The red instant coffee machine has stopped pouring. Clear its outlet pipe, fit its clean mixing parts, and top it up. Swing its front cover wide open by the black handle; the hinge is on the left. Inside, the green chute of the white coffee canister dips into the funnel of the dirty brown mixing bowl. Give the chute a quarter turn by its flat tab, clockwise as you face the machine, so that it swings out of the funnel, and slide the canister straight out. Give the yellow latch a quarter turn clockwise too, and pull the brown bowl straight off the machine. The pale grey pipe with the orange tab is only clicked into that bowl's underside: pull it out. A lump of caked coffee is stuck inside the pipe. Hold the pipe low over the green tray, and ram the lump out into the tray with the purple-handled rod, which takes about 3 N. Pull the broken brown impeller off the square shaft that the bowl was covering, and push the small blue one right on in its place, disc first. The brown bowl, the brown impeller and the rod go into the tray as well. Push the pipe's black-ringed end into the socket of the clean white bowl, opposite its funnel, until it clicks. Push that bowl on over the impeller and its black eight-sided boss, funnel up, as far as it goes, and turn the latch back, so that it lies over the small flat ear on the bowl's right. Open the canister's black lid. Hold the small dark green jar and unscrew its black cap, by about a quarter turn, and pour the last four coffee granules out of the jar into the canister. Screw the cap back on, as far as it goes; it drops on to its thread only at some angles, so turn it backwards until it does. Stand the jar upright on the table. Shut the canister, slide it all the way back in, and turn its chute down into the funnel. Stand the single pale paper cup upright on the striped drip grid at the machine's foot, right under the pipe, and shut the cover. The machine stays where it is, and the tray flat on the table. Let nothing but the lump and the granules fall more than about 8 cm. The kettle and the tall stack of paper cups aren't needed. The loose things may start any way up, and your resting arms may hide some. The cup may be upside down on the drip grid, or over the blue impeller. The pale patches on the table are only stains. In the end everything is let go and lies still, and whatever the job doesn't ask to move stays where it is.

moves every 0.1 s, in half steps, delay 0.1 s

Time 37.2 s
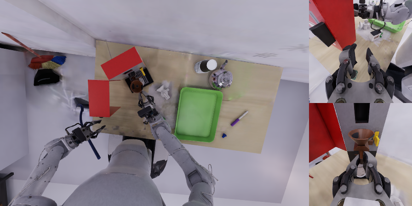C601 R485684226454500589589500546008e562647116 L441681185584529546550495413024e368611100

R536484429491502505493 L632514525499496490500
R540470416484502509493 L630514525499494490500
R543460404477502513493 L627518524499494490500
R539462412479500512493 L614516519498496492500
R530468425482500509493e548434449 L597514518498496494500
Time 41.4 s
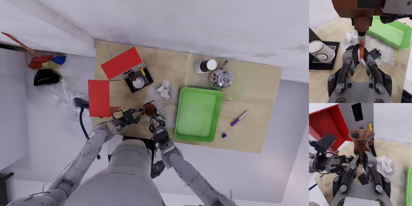C601 R499674198456514589589521541008e580627097 L490695197586530540545489411008e395641113

R526494503496506499493 L480520487
R549512498491512496493 L475508486
R581530493484520494493 L483502490
R604538491479526493493 L495498495
R618544489476528490493 L500496500
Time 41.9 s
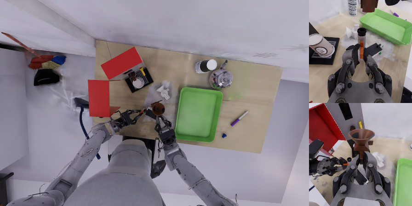C601 R511676198467523592593522528008e584622096 L485699195586531540545489411008e393640112

R620546491474528491493 L500496500
R622546490474530491493e514460484 L500496500
R624544489474530491493e507466481
R624544489474530491493
R624544491476530490493
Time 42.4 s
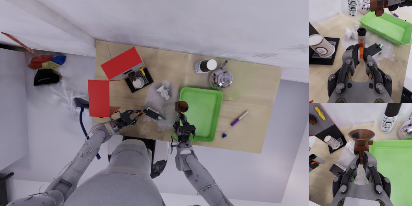C601 R542688196494545589598518497008e588612093 L485698195586530540545489411008e393640112

R624544491476530490493
R628546490474530489493
R623542492476528490493
R617538494478528490493e490512495
R595538496483522492493e486522496
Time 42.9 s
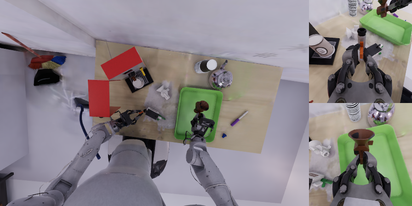C601 R572700193520564575595506469008e589610092 L485698195586530540545489411008e393640112

R575536499488520495493
R542546501493512498493
R518552503
R502550501
R502542501
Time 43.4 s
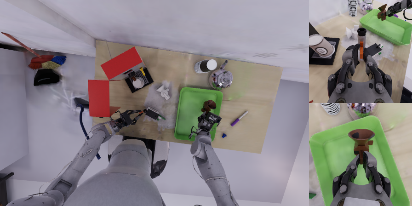C601 R585711193530568567591501459008e586616093 L485698195586530540545489411008e393640112

R501522502500500500515
R500508500500500500515
R500500500500500500512
hold
hold
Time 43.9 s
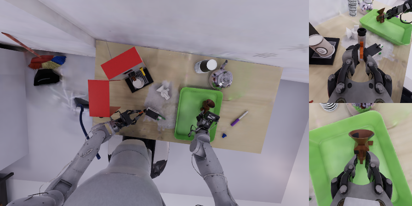C601 R585715193530568567591501459022e585619094 L485698195586530540545489411008e393640112

hold
hold
R493484483 L519498494509508502493
R486468466 L537498490518516503493
R502464449495506505520 L561500480527526507493
R522470440491512511520 L576500474534530509493
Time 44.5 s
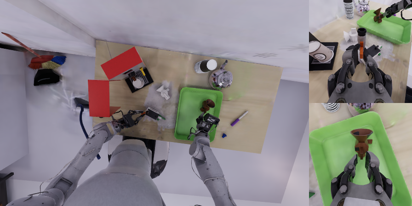C601 R584710189530569566591502458025e585615091 L490698193589528536538498408008e393641115

R555476438485518515513 L585498471538534508493
R573484435480520518500 L585498471540536509493
R597498455473510514500 L585500471540534509493
R607514474468498511500e529468523 L585500469538534508493
R625522487467498509500e534488540 L582506468538536508493
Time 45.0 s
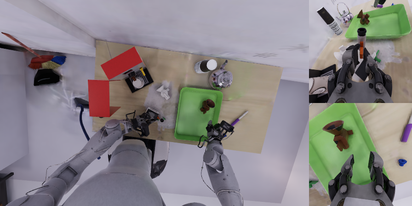C601 R599708175525583549585506447042e589601088 L510698186594527518509532406008e396646128

R631526485468504511500 L579508471540536507493
R632522483472516512500 L577512470540534507493
R627518478476526511500 L576516466538534508493
R608514479482526509500 L573520465538536510493
R590512480486524508500e515516544 L571522465540536509493e549504569
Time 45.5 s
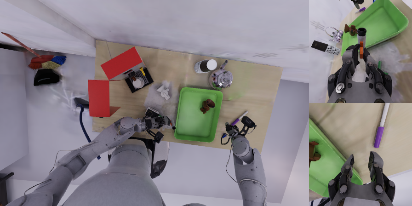C601 R628715169517596523577502437042e597600100 L529702177595532498478561424008e405650142

R563508486489518505500e509516531 L571522465540536507493
R545504496493512504500 L569526464540536509493
R523500502499506502500 L562522470536532508493
R513498502 L557516473531528506493
L540512480524520504493
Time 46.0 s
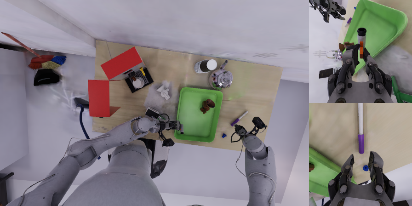C601 R640716166515598514569500428042e599602106 L545708169589542483455579458008e418650156

L529508485518514503493e529488537
L515508494509506502493e514492527
L506502500
hold
hold
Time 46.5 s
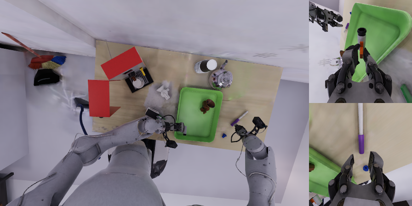C601 R640716166515598515569500428042e599603107 L549709166587545480451581469008e424648161

hold
R506518507500498500500
R512534513
R515542515498496499500
R514540519
R511534516
R505530511
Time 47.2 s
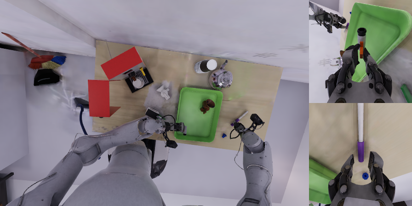C601 R642725168515598514571499429042e599609112 L549709167587545480451581470008e424648161

R502516506501500502460
R499506502501500502460
R500500500500500500471
R499500498500500500483
R499500498500500500483
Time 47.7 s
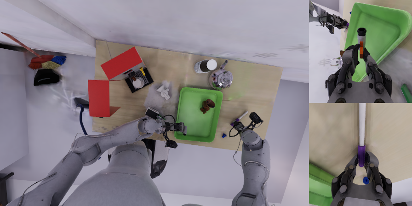C601 R643728169514598515571501429018e598612114 L549709167587545480451581470008e424648161

R499500498500500500483
R499474498
R498448499
R494426493498496499490
R485422485496494501490
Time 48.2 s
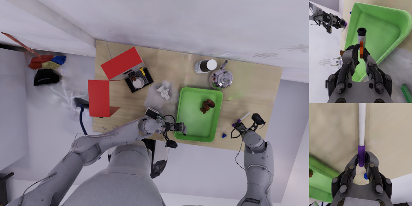C601 R642721169514598516570502428018e599607111 L549709167587545480451581470008e424648161

R453442466494486508490e492460444
R425464449494484514490e475484428
R400478435496482522490
R389478432496480524490
R386478429494480523490
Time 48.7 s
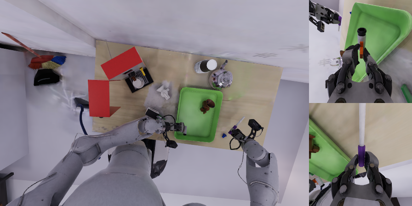C601 R626709161500599514578509438018e596598098 L549709167587545480451581470008e424648161

R384478429494480523490e449500425
R385476431494478523490e441508425
R386476437498480523490
R387474439498480523490
R386476429494480523490e438502445
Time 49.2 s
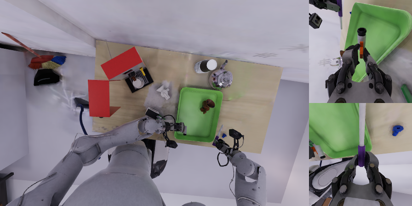C601 R597703145477597509585524454018e585596081 L549709167587545480451581470008e424648161

R385476431494480523490e430512445
R383476442498482523490
R385476439496480524490
R386478431495478524490e444492464
R399480437493482521490e443500468
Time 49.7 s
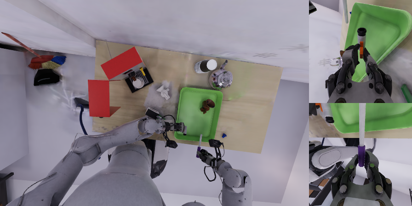C601 R569697128457590498586540470018e572594071 L549709167587545480451581470008e424648161

R412482454497488518490
R435488475498488513490
R450496485496490509490
R474504510499494504490e501520504
R490510524e512528511
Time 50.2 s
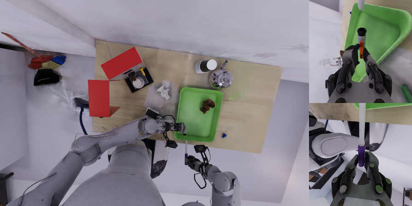C601 R551694121447584491583550477018e566593067 L549709167587545480451581470008e424648161

R500508521
R500502506
hold
hold
R499502511
R498502521496500501490
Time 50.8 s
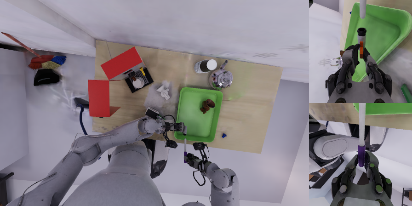C601 R551695124447584491583550477018e567597068 L549709167587545480451581470008e424648161

R499504527
R499506527
R501508525e536504523
R501510525e539500526
R502512529 L500498494
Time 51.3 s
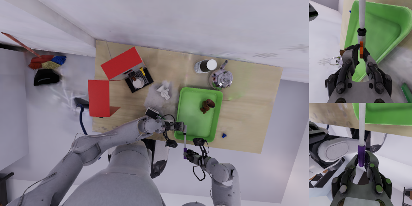C601 R550697129446584489583550476018e573600072 L549710168587546481450581470008e424648162

R502512535 L504496491
R502512543 L505492490
R504514536e539508535 L501496498
R502514535e543504540
R503514532
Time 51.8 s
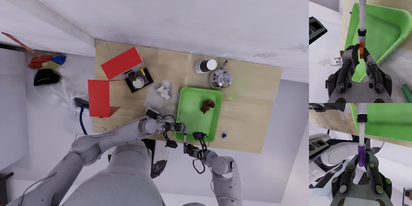C601 R551700137446584490583550476018e580603079 L550709167587545480451582470008e424648161

R501512531
R501510531
R499496498e512486505
R498484465e494464479
R495474433
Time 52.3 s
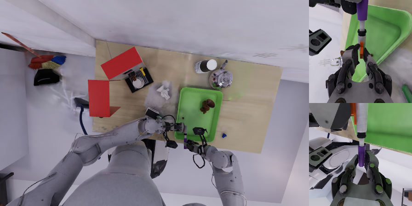C601 R551701142447584490583550477018e584603083 L550709166587545480451582470008e424648161

R493470423 L499504502
R493470423 L498504501
R496472428e430468443
R516490462502500493490e438496457
R534508501508502485490
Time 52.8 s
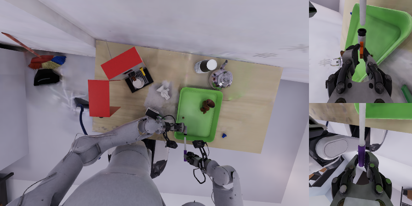C601 R551695125447584489584550478018e574594072 L550709166587545480451582470008e424648161

R554528543518500476490
R562542565522498469490
R558552585523498464490e484566509
R548558596522498462490e488578516
R535560608525500464490
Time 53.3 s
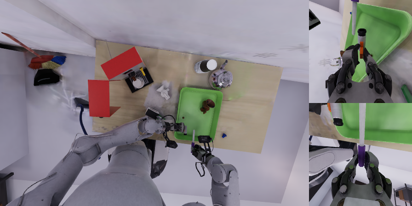C601 R565705138471596503595529485018e570602071 L550709166587545480451582470008e424648161

R528560606523498464490
R521552594518498468490
R515546583515498473490
R509546554510498485490
R502550529506498492490
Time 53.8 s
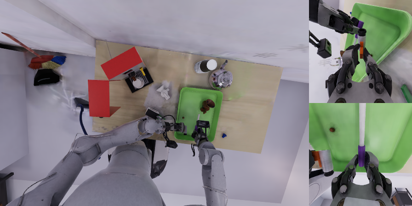C601 R572718160500598519599503488018e570618079 L550709166587545480451582470008e424648161

R503546510
R499540502
R500522500500500500515
R500508500498500501515
R501500502500500500513
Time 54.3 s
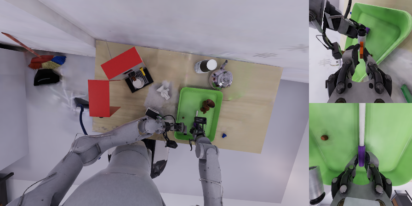C601 R573727163502598521599500489029e570623083 L550709166587545480451582470008e423648161

hold
hold
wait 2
R498476492 L483478505
R499450488 L467458507
R488436495504498501500 L444432516495496497493
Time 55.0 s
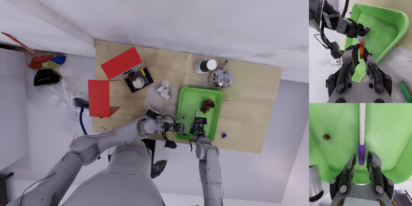C601 R573724162502598521599500489031e569622082 L547707167586546480450581470008e420648161

R478434504509496502500 L429418520492492494493
R447448532520492505500 L417430528480480489493
R425460557531490506500 L413444529471472485493e399492460
R404466571538486508500 L406460529465466485493e402486447
R397466575540486509500 L407464531464464483493
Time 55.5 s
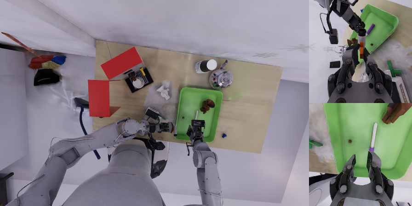C601 R559710172497591541600505497031e566618077 L525691174593535489465577446008e395647154

R393466578540486509500 L402470528462462484493
R392464581542484509500 L399474525463462486493
R393464583543484511500e466540512 L395480524465462485493
R394466580540486509500e464546519 L394484522465460485493
R396468582540486509500 L389488519465460487493
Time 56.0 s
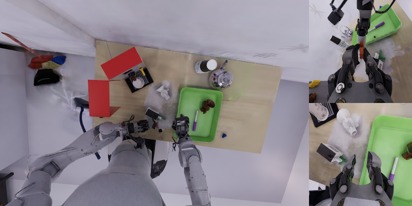C601 R536702191484572568599510512031e560624078 L503685180597522511496559419008e377640139

R395466584542484509500 L388486515467460487493
R397466584542484509500 L386486510475460484493
R395464584540486509500 L386486501479458483493
R397464584540486509500 L401490495484464486493
R395464584542484509500 L417490493488470489493
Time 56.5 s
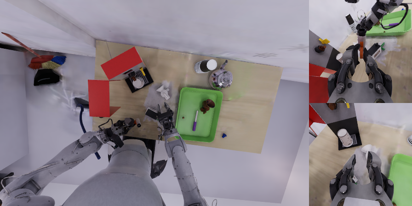C601 R510693211470541586595509529031e553637087 L474682184590515542534536413008e363626125

R399466583542484509500 L443490496493478490493
R402466580540486507500 L462492496494486493493
R416472570533488507500 L481496499497494497493
R428476560529490506500 L494496502
R450484543520492503500 L501494502
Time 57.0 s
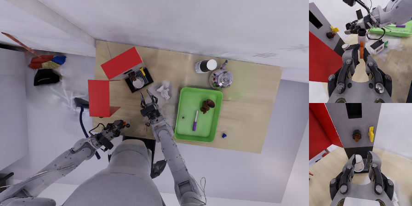C601 R487684229457508590590503543031e544649104 L463681183584513553548530417008e359619119

R463488531513494502500 L501496502
R482492518506498500500 L501496502
R493498506 L501496502
L501496502
L501496502
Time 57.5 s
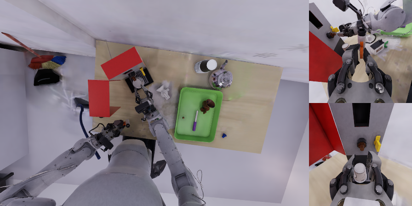C601 R481682234455500589589500545031e541652112 L463680184584512553548530417008e359619119

L501496502
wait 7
R492500517
R487498533500498500500
R484496538
R485496535502498501500
R485500527
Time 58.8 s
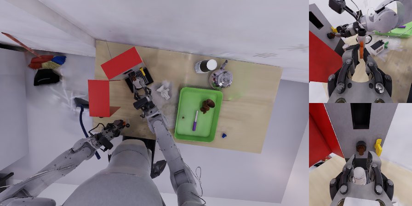C601 R479682240454500589589500546031e539653116 L463680184584512553548530417008e359619119

R486500525
R491500513500500500468
R495498505500500500468
R498500501498500501481
R498500501498500501487
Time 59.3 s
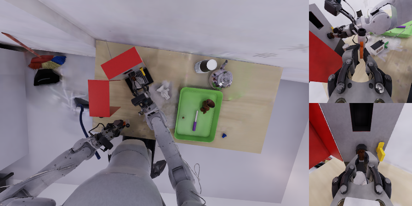C601 R477682243453500588588500547014e537654120 L463680184584512553548530417008e359619119

R500500500500500500487
R500500500500498500487
R504500493
R510500483
R516502470
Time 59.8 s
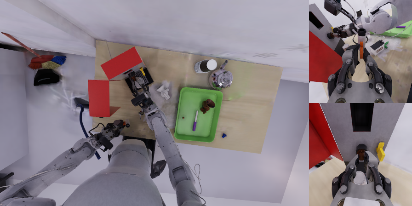C601 R477682243453500588588500547014e538654119 L463680184584512553548530417008e359619119

R519502463
R536506450494504502490
R551512440490506501490
R580524431479512498490
R600530428468516497490
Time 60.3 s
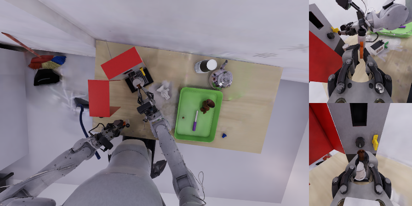C601 R485683232456505589590503544014e543650108 L463680184584512553548530417008e359619119

R609530423463518496490
R608530421463518496490
R608530421463518496490
R611530422463520496490
R611528422465520493490
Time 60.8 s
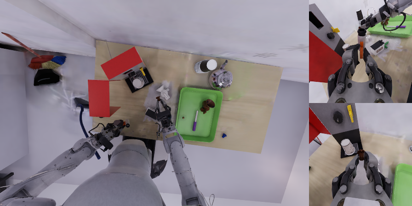C601 R512691214471535589596512527014e553638088 L463680184584512553548529417008e359619119

R609528423463518494490
R609530423463518496490
R610528425465518495490
R611530422463518496490
R611526422463518496490
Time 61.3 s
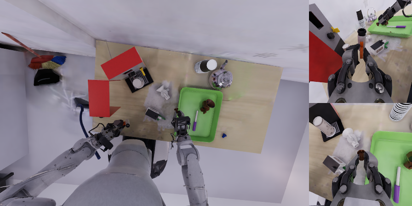C601 R539699195486563576599514506014e558624077 L463680184584512553548529417008e359619119

R611526424465518493490e506460477
R610526425465518493490e503470482
R610526427465520495490
R610526427465520495490
R610526427465518493490
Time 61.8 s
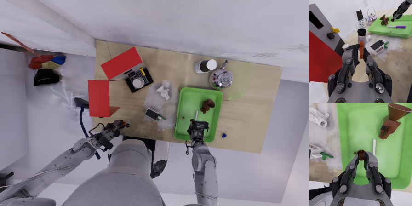C601 R565706176500585553599509486014e561616073 L463680184584512553548529417008e359619119

R607526430465518495490
R586530446474514495490
R569534459480512495490
R538546479489506499490
R519556494
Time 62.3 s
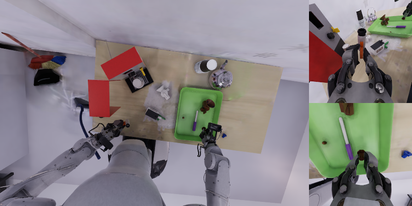C601 R587715161509595530596500472014e566616075 L463680184584512553548529417008e359619119

R504554499
R502544499e492530515
R501524502500500500517e492520509
R501508502500502500517
R501500502500502500514
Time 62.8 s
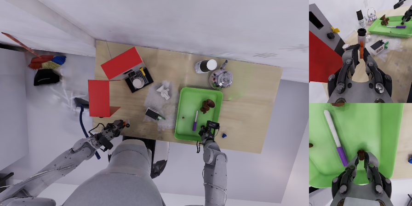C601 R587724160508595530596500472021e566620078 L463680184584512553548529417008e359619119

hold
hold
hold
R501478502
R501454502
R508438498504500499517
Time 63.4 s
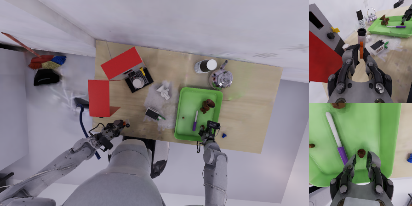C601 R587721161508595530596500471029e565619077 L463680184584512553548529417008e359619119

R514436492506500498517
R540456478513504494510
R562474468521506492500
R587498448526510488500
R606508441532514487500
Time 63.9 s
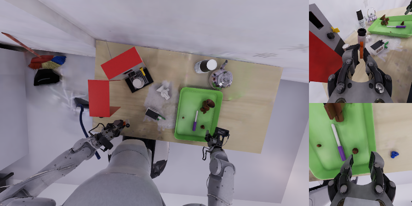C601 R596710159513589543595500470046e562612071 L463680184584512553548529417008e359619119

R607520436530514487500
R603524439530514487500
R584524453526510490500e487536512
R569524459521510492500e494536516
R551516475515508494500
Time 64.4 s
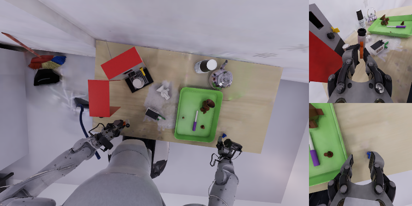C601 R620713147526573563592500462046e556615070 L463680184584512553548529417008e359619119

R536514481509504495500
R519506493
R508504498
hold
hold
